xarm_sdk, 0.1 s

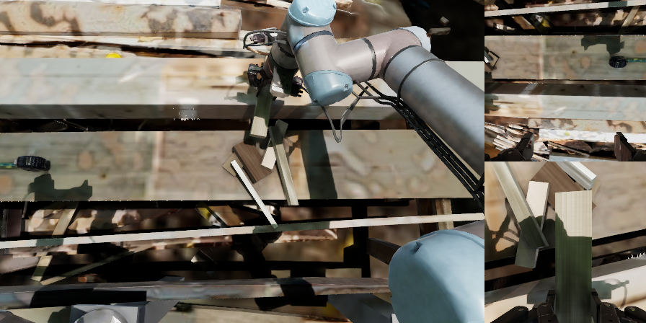R 625 -1 796, -5 20 -98, 18 97 19, 40. L 371 446 1173, 48 -1 -88, -2 100 -2, 88. Camera 261 47 1548, 23 2 -97, 2 -100 -1
right.set_servo_cartesian([625.1, -0.7, 795.5, 169.0, -4.9, 170.6])
right.set_gripper_position(391)
left.set_servo_cartesian([370.9, 445.9, 1173.4, -178.5, 28.6, -178.4])
left.set_gripper_position(850)

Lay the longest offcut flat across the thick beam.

right.set_servo_cartesian([725.5, -51.3, 770.2, 177.1, -1.5, 179.0])
right.set_gripper_position(0)
